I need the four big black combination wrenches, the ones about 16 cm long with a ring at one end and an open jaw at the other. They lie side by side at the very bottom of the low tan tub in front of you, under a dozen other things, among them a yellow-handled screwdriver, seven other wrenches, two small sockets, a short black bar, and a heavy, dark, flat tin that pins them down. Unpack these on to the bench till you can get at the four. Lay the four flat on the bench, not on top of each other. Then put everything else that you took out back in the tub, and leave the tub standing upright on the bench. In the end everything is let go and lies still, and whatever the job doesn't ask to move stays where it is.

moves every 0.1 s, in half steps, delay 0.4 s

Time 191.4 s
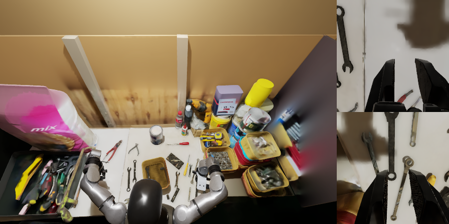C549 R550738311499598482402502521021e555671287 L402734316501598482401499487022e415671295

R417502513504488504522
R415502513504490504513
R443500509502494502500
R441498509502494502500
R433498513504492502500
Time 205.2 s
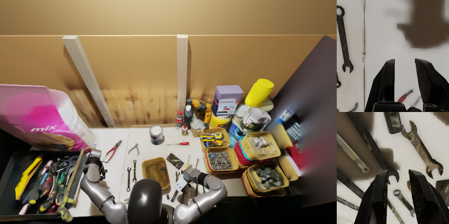C549 R527751313490600498435495576021e555674288 L401734317501598482401499487022e415671295

R490496545499548508521
R492496547499548510509
R492496547499548510500
R492496549501548510500
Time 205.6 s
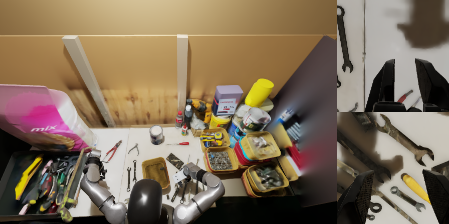C549 R525751320484599499461495592065e553675291 L401734317501598482401499487022e415671295

R492494549501548510500
R494494549501548510500
R492496549501548510500
R492496549501548510500
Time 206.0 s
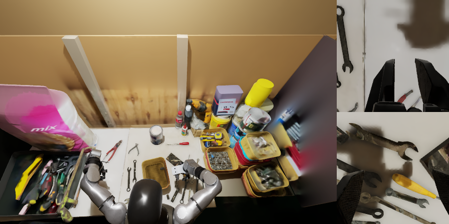C549 R523751327480598502488495599074e551677295 L401734317501598482401499487022e415671295

R494494549501548510500
R494494551501548510500
R494494551499548510500
R497494536500532506500
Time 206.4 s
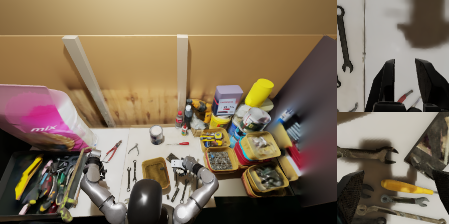C549 R521751334476597507516497599074e548679298 L401734317501598482401499487022e415671295

R501492534502530506500
R499494532502528506500
R497494532500530506500
R500494524502520504500
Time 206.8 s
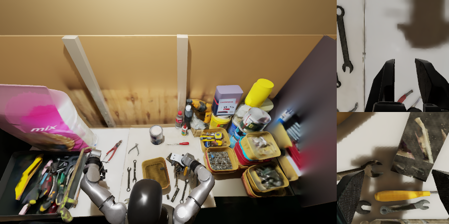C549 R519751341474596512541500591074e545681301 L401734317501598482401499487022e415671295

R502494522502518502500
R500494520502516502500
R502494522502516502500
R502494520502516504500
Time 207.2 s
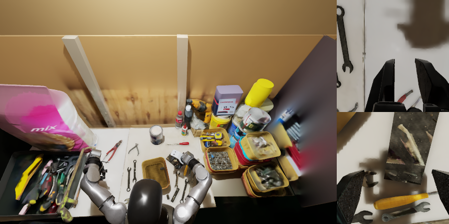C549 R519751345473595515552501585074e543683302 L401734317501598482401499487022e415671295

R500494520502516504500
R500494520502516504500
R499494516502512502500
R503494512502506500500
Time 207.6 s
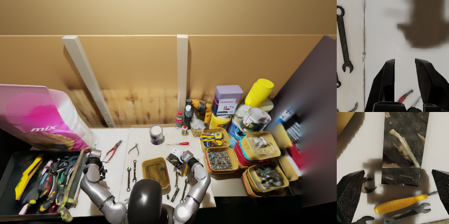C549 R518751348473595517560502580074e542684303 L401734317501598482401499487022e415671295

R503494508
R503494508
R503494508
R503494508
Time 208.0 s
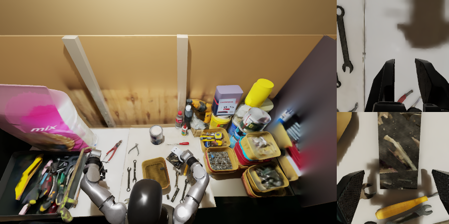C549 R518751349473594519565503576074e541684304 L401734317501598482401499487022e415671295

R500494506
R498496504
R498496504
hold
